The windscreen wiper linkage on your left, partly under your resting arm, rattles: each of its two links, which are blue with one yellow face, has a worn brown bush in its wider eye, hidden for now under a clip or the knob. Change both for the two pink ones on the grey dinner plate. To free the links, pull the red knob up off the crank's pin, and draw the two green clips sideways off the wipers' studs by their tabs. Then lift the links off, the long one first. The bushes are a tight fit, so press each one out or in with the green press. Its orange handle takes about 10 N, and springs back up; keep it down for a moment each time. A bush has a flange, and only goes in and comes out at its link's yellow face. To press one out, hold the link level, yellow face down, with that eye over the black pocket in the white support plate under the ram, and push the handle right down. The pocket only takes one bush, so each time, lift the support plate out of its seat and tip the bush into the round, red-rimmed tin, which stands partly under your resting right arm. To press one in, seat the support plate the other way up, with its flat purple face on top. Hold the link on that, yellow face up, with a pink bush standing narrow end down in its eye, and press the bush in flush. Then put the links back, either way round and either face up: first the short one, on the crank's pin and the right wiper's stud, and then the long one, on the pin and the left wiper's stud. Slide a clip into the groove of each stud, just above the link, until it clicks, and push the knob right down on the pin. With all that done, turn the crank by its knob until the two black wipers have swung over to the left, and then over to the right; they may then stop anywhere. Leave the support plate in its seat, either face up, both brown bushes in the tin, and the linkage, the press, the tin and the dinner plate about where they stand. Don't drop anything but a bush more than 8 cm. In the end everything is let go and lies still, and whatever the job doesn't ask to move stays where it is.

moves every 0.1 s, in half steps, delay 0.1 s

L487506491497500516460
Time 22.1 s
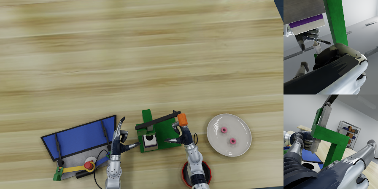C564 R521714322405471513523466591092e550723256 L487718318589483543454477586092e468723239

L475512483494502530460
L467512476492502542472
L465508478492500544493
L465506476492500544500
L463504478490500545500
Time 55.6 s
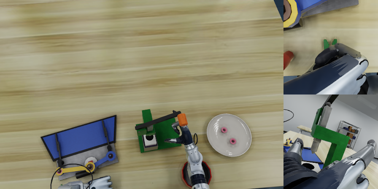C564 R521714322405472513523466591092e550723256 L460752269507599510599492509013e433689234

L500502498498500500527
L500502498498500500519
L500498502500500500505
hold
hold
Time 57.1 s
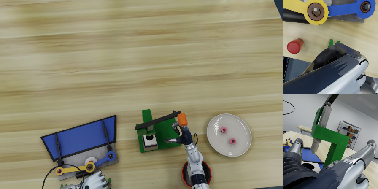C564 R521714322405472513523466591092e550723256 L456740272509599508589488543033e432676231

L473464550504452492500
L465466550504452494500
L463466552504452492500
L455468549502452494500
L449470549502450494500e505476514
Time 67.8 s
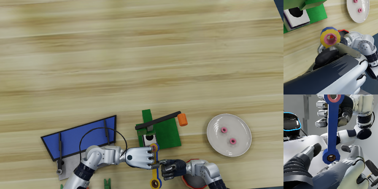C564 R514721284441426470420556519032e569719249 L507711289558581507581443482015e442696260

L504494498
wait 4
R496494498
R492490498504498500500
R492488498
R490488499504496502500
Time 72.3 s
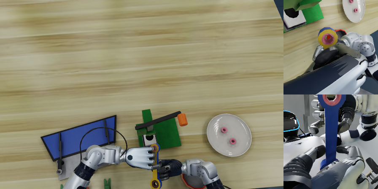C564 R508714282442426465419555519016e567720250 L508709288561579507579441481027e443696261

L498508502
L498506500
L498504500
L484486499
L470466498
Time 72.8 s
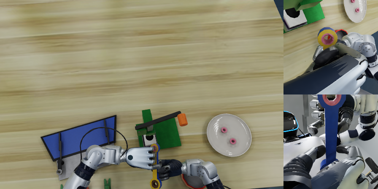C564 R508715282441427466419556519016e567720250 L507709288559580506580442481027e441695260

R508508504508500500490 L458452496502494504500
R517518509514498497490 L454448495502488506500
R517522511526496493490 L448472493505478514500
R513516509537494490490 L446498493503470520500
R508512504543492488490 L444524495503466524500
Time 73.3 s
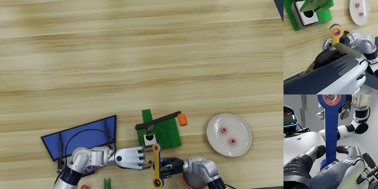C564 R511718284440434456421556525016e569719252 L496703287551585514586450491027e436686253

R506512504545490487490 L444532499505466526500
R504512502545490487490 L442540501506466528500
R504512502547490487490 L440542503508466532500
R502510502547490489490 L438544501508466532500
R502510502547490489490 L438542501508466532500
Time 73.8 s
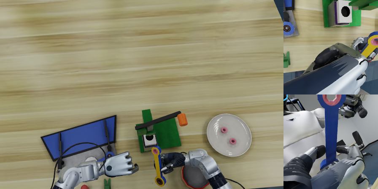C564 R512720284439458433423552537016e570717256 L483713285527594522594469515027e432679239

R500510502547490489490 L438538501510468532500
R502512502547490489490 L438532505510470532500e501500454
R500510502547488489490 L436530504512470533500e503522450
R500510502549488489490 L432530500510470534500
R500510502549488489490 L452524497503480526500
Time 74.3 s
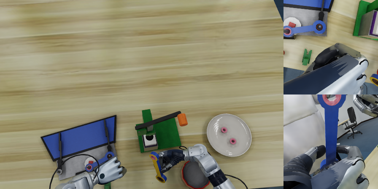C564 R511722284442483420424545546016e571715258 L471722283505596527592486537027e432677229

R498510502550486491490 L474506505505492516500
R498512504550486491490 L490502503502500508500
R500514504550488491490 L494504498
R502514504548488491490 L496506496
R502514506550488491490 L496506496
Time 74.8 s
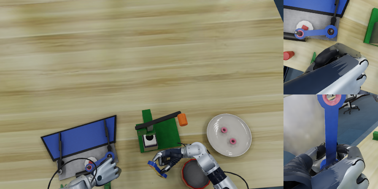C564 R511725283451515414421534551016e571714260 L467723283495596529591492542027e432678225

R500512506550486493490 L496506496
R500514506550486493490 L498504498
R502514508550486493490
R502516508550486493490
R504516508550484493490
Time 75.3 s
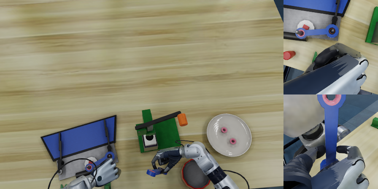C564 R512729283461545420417521552016e571713261 L466723283494596529591493541028e432678225

R504516508550484493490
R504516508550484493490
R505516510550482493490
R507516510548482495490
R507518512548482495490
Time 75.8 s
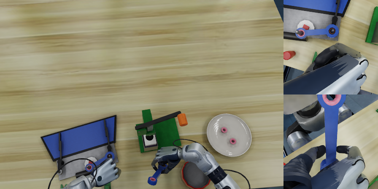C564 R512734284473571435412508546016e572713261 L466724283494596529591493541028e432678225

R509520512548482495490
R509522512548480493490
R511522513546480493490
R511522513546480495490
R513524513544478496490
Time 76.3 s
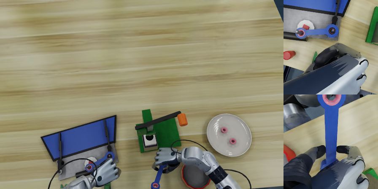C564 R514738285484590459406498533016e572712261 L466724283494596529591493541028e432678225

R513524511544476496490
R513526509542476496490
R512526507542474496490
R510528505540474498490
R508528504540472498490
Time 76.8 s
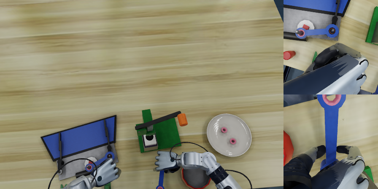C564 R516745285492599488401493511016e573712261 L466724283494596529591493541028e432678225

R506526504538470498490
R502522504536472498490
R502514504526480499490
R500512502514490499490
R498512502506496502490
